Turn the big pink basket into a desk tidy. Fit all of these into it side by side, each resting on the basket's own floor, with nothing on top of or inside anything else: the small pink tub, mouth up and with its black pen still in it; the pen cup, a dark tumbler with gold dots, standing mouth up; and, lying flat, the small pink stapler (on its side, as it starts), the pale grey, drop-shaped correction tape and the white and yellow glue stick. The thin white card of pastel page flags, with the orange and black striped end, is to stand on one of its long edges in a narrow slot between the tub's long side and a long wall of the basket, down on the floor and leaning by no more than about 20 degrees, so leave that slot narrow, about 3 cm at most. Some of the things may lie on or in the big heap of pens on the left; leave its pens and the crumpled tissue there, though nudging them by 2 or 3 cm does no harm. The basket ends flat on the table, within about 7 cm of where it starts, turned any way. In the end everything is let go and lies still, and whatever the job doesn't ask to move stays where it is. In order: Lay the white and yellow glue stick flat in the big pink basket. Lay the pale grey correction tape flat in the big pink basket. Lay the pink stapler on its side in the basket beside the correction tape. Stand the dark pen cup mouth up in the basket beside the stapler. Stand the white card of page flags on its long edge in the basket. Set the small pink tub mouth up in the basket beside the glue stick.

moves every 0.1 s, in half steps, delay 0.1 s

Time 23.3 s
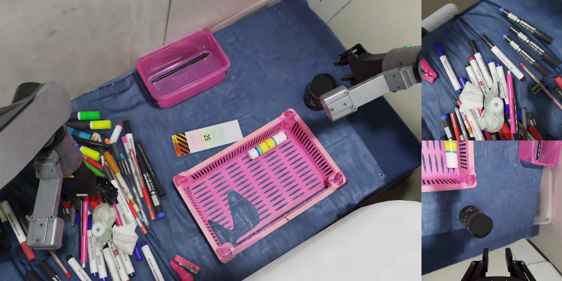C569 R566683356472585545455447572024e642616270 L446700293509597477400509498057e428588248

L504516493503500499500
L505514496e500498500
L502514492e500500500
L500514493
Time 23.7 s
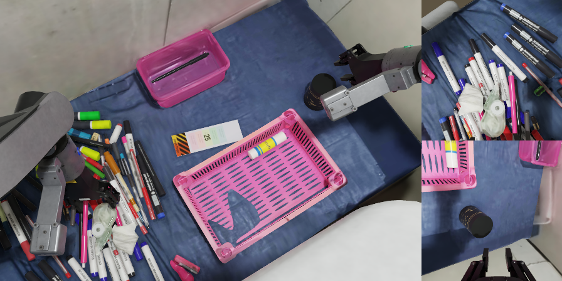C569 R566683356472585545455447572024e642616270 L446703292509597478400509498057e428589248

L503514495
L503512495
L503512495
L502514497
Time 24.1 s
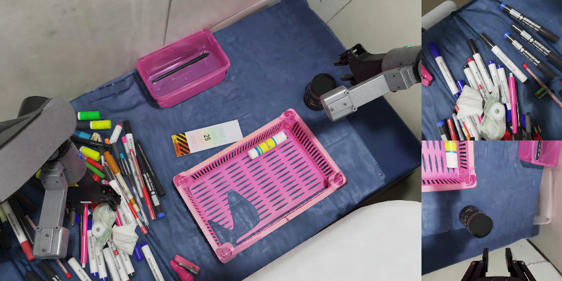C569 R566683356472585545455447572024e642616270 L447705291509597478400509498057e428590248

L501516494
L503518495
L503518495
L502516497
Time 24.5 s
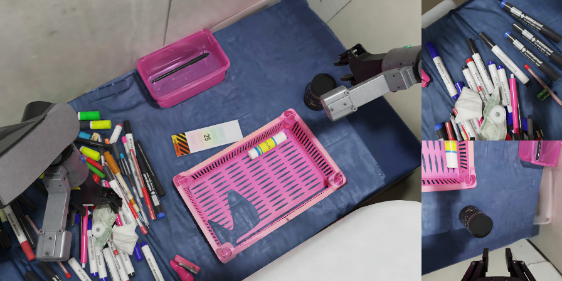C569 R566683356472585545455447572024e642616270 L447708290509597478400509498057e428592248

L502516497
L502516497
L503516495
L503516495
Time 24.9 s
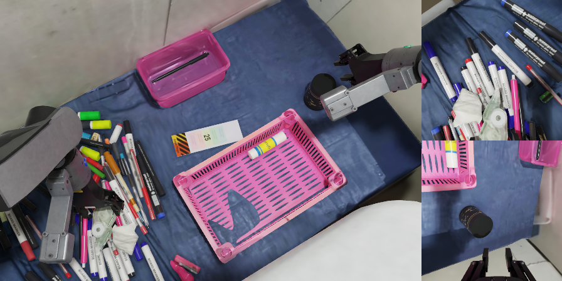C569 R566683356472585545455447572024e642616270 L448710290509597478400509498057e428594248

L503518495503500499500
L502514497
L501510494
L500510496
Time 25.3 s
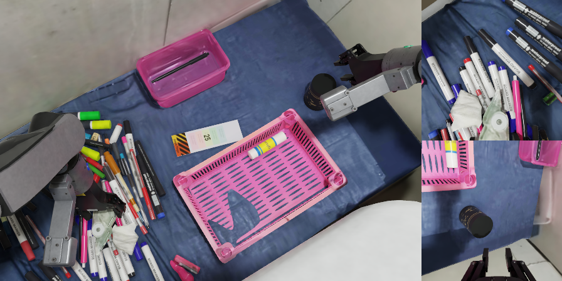C569 R566683356472585545455447572024e642616270 L448713289509597479400509499057e428595248

L500512496
L499512497
L499508497
L501504498
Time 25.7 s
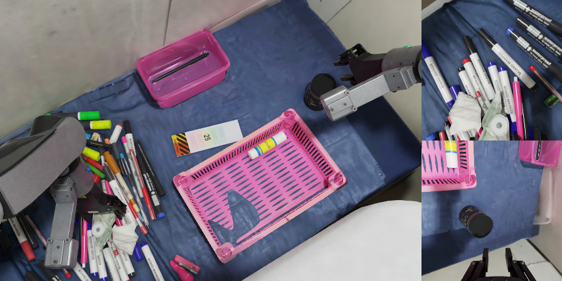C569 R566683356472585545455447572024e642616270 L448715289509597479400509498057e428596248

hold
hold
L501502498500500500477
L501502498500500500477
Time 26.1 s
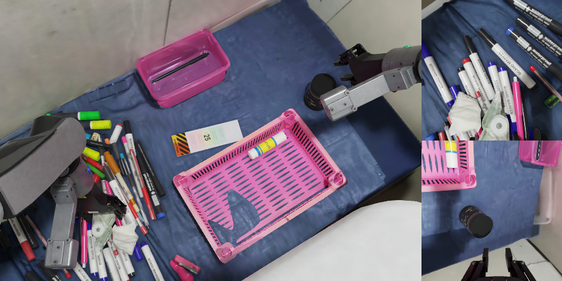C569 R566683356472585545455447572024e642616270 L448715289509597479400509498049e428596248

L501502498498500499485
L500502500498500499488
L500502500500500500488
L500500500500500500488
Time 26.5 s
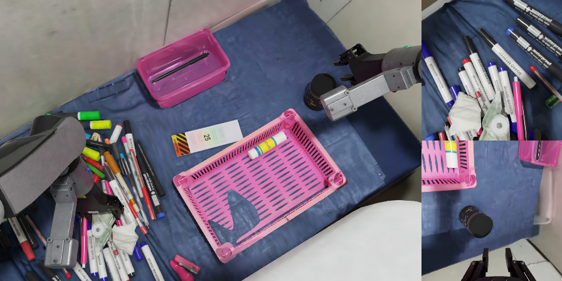C569 R566683356472585545455447572024e642616270 L448715289510597479400510498047e428596248

hold
hold
L497462501
L494424499
L496408511504490505490
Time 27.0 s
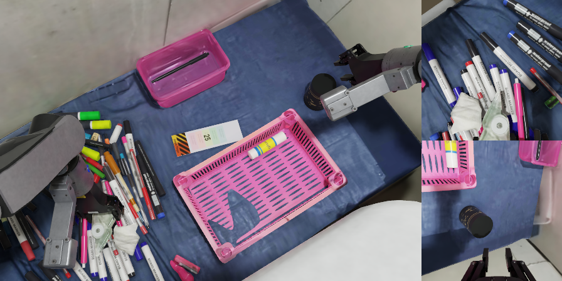C569 R566683356472585545455447572024e642616270 L448708288510597478401510498047e428592247

L504414516508478507490
L514450520509472508490
L518480520508466510490e490486485
L525496517508466510490e488508486
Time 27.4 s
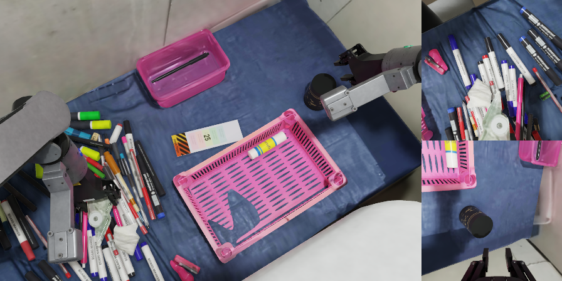C569 R566683356472585545455447572024e642616270 L450697292508599485403504478047e426581244

L534498521509464505490
L533498520509464505490
L530496520509466508490e492512490
L531494519510466506490e488518488
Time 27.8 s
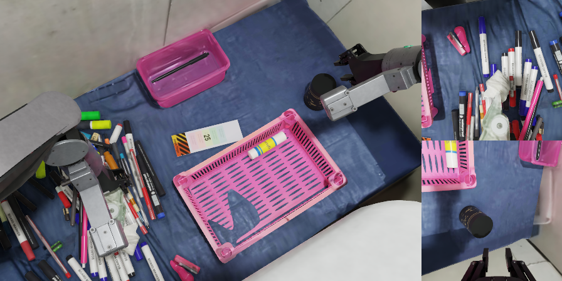C569 R566683356472585545455447572024e642616270 L456697297504600494412501453047e425582243

L537496516510464503490
L534498513510464503490
L537496513510464503490
L539496509509464501490
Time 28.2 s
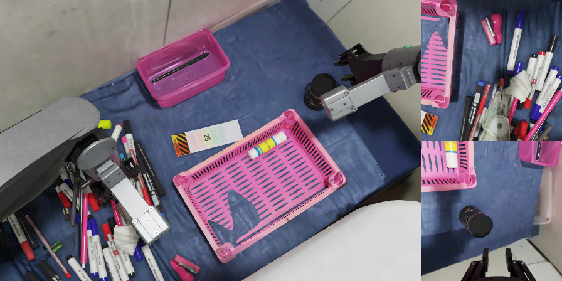C569 R566683356472585545455447572024e642616270 L462696300502600503428503430047e424584242

L540496508509466501490
L541498506512466500490
L542498504512464500490
L543498503511464497490
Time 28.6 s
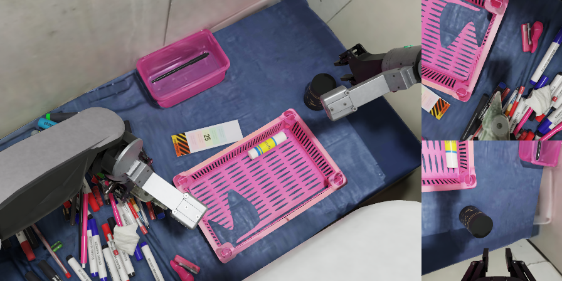C569 R566683356472585545455447572024e642616270 L469696302499599511450509414047e424587243

L543496503511466497490e498532499
L544496501511466497490e500536500
L545498499512466496490
L546498497512466496490
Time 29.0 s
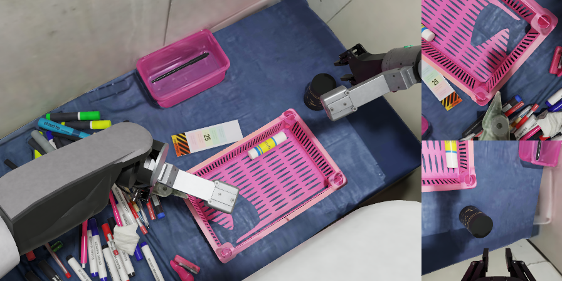C569 R566683356472585545455447572024e642616270 L476695303495598519474517405047e424593243

L549498497512466496490
L550498495513466494490
L551498493512466491490
L551500489512466491490
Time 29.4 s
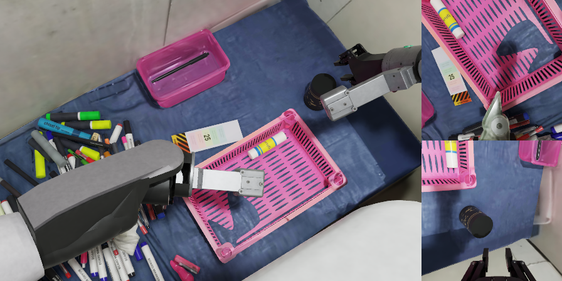C569 R566683356472585545455447572024e642616270 L484694303492596527500527404047e426600244

L552500487512466491490
L557500483512466488490
L544494489518464494490e538464553
L543492486519456495490e540492545
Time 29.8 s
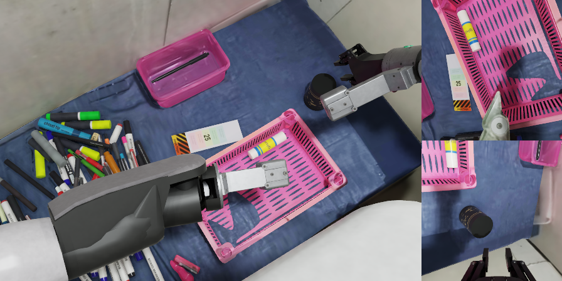C569 R566683356472585545455447572024e642616270 L493695302494594533521533408047e430605247

L547494480520452494490e541536529
L550494474522448495490e544564520
L556496469521446492490e552570522
L557504471521444492490e561566527
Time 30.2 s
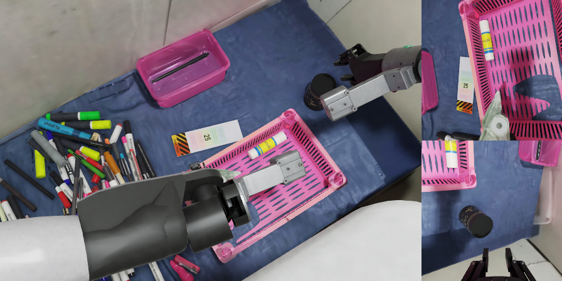C569 R566683356472585545455447572024e642616270 L501694301491591541542541419047e436608252

L549512473519446492490e563556531
L532514477512462496490e552528529
L514520488503486499490
L497520505
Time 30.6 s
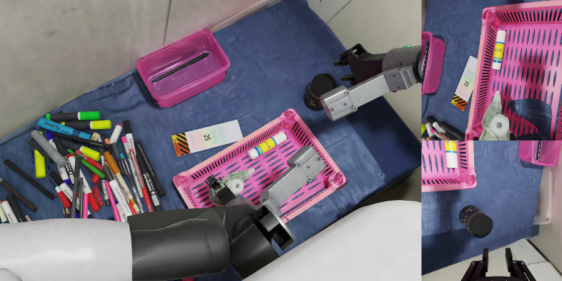C569 R566683356472585545455447572024e642616270 L508696298484587546562545435047e443614256

L493520508e507484511
L496518502e506480513
L493512508
L494512506502498501490
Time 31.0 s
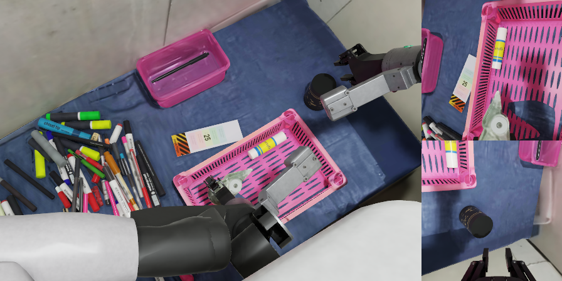C569 R566683356472585545455447572024e642616270 L506700299484587546562545436047e445613258

L495514504
L499512502
L500506500
hold
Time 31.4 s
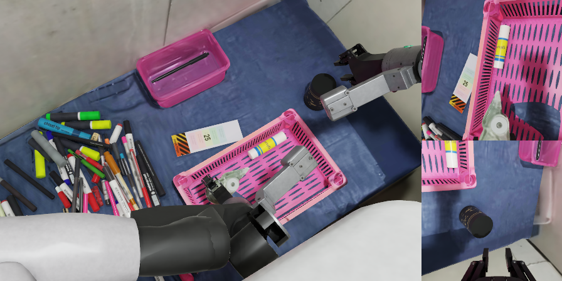C569 R566683356472585545455447572024e642616270 L506701300483587546562546437047e445614257

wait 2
L491524506
L486540512
L479544511
L482534510
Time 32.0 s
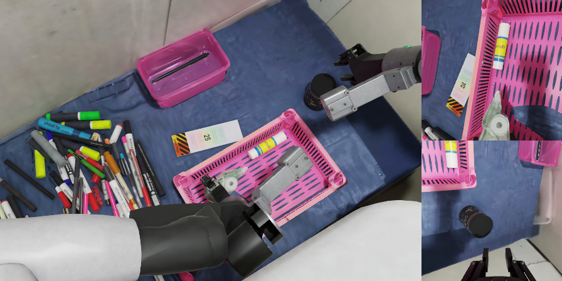C569 R566683356472585545455447572024e642616270 L504707302484587547562546436047e445616257

L484528507e493522484
L487524506e491524483
L492520502
L492514505
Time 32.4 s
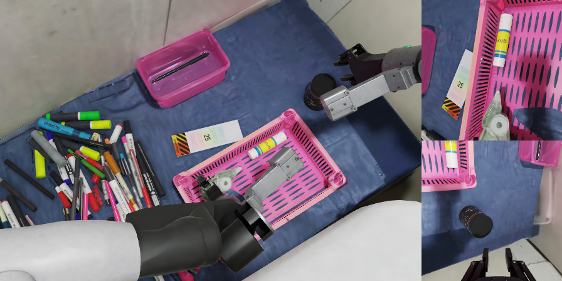C569 R566683356472585545455447572024e642616270 L502712303483587546562546436047e445619255

L492514505
L492514505e494516487
L492514505e495518485
L495512501
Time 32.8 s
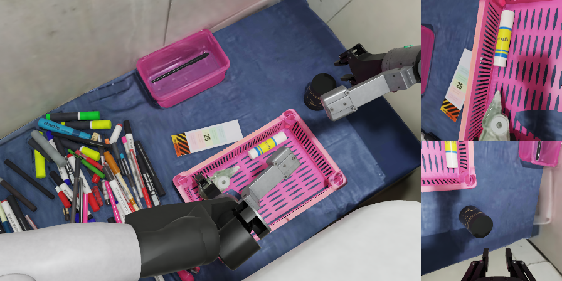C569 R566683356472585545455447572024e642616270 L501715304483587546562546436047e445621254

L496506500
L497500501
hold
hold
L497500501501500498514
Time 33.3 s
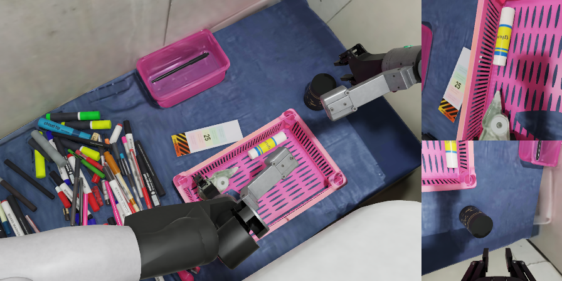C569 R566683356472585545455447572024e642616270 L501715304483587546562546437047e445622253

L497500501501500498505
hold
hold
hold
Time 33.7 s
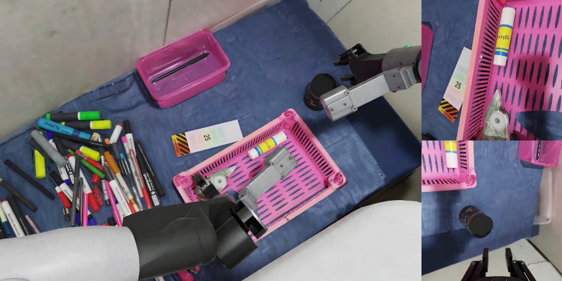C569 R566683356472585545455447572024e642616270 L501715304484587547563546437052e444621253

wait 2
L511472490
L520442479
L530426478
L529426480
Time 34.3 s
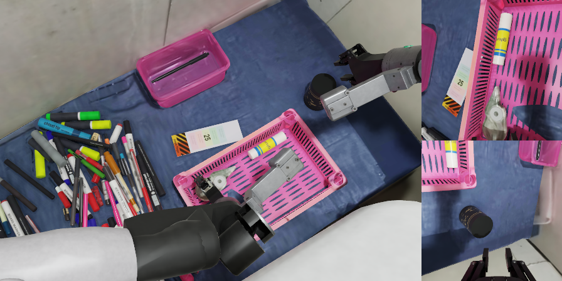C569 R566683356472585545455447572024e642616270 L504707300483587546563546437052e443620253

L518456490
L509484501e504486509
Le504490509
hold
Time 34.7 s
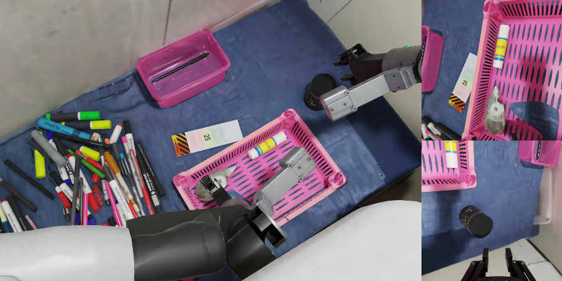C569 R566683356472585545455447572024e642616270 L505701299484587547563546437052e443618254

hold
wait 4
L502484485495510501506
L502466469489518503506
L492474467486526501500e475428511
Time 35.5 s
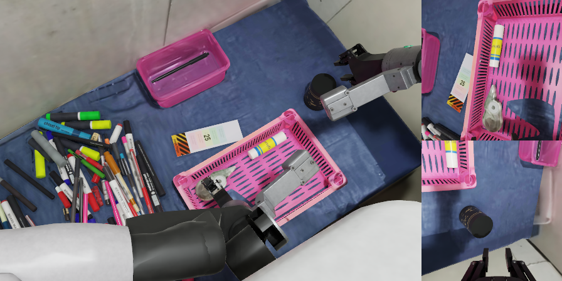C569 R566683356472585545455447572024e642616270 L506699296486589543558543431056e441614255

L483490471483532501500e473418507
L467498473484534507500
L472500469484534504500
L471500466482534503500e487416502
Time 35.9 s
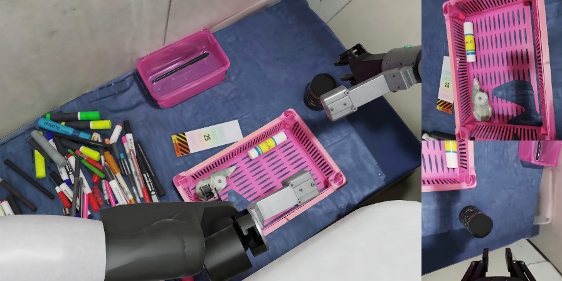C569 R566683356472585545455447572024e642616270 L504698289495594534538533414057e437600255

L470500468482534503500e498402508
L470498472486536503500
L470500468485534502500
L471502466486534501500
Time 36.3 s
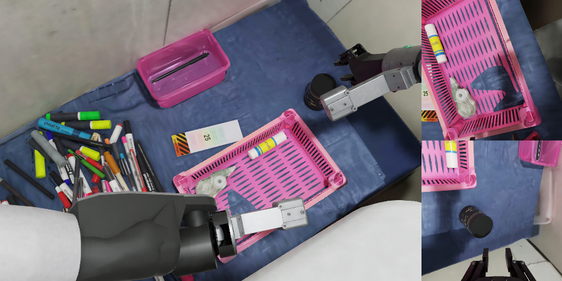C569 R566683356472585545455447572024e642616270 L500699281503598521515521403057e436585255

L472502469487536499500
L472502465485536498500e486464480
L470502468488536497500e478478475
L476504467488532493500
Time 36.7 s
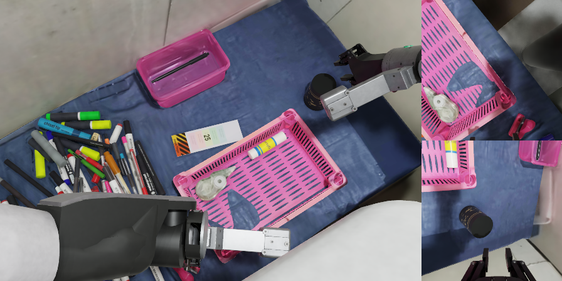C569 R566683356472585545455447572024e642616270 L495699275510599510488511401057e435575253

L476502467487534494500
L480500483492520498500e478502478
L482502487494516499500e467518473
L492502481492518493500
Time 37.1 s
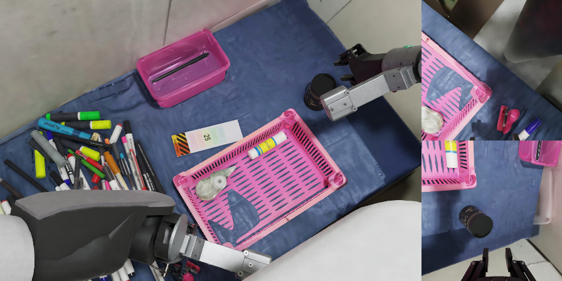C569 R566683356472585545455447572024e642616270 L491700269513599501469505405057e432573249

L491502480492518493500
L487502490497512498500e476516478
L490502494498510499500e472526474
L499500490496508495500
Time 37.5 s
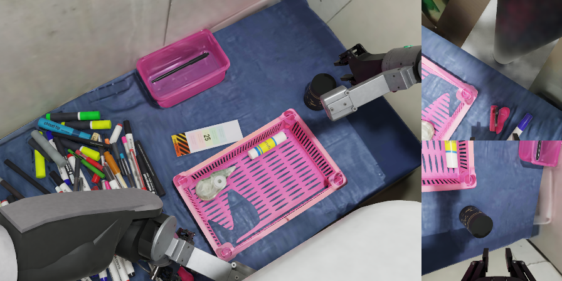C569 R566683356472585545455447572024e642616270 L489700266516599495459502409057e428575246

L497500489496510495500
L494500491497510498500e478522478
L492502490497510498500e473530472
L500500493496506495500
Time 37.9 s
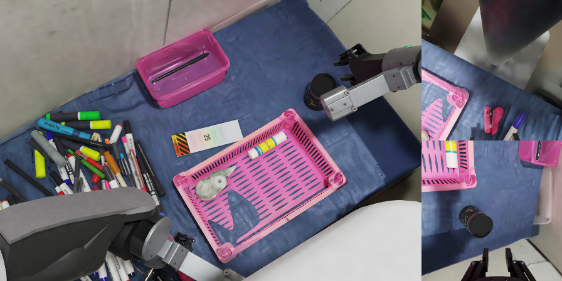C569 R566683356472585545455447572024e642616270 L488700264516598491452500412057e426578243

hold
Le492510490
Le492510490
L503500502
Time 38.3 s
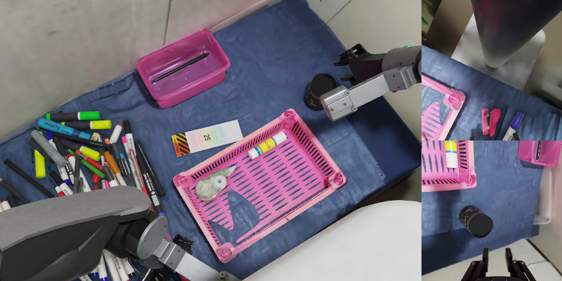C569 R566683356472585545455447572024e642616270 L488700263518598489450499413057e424581241

hold
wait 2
L505530499
L509554496
L512562488498498499500e495572497
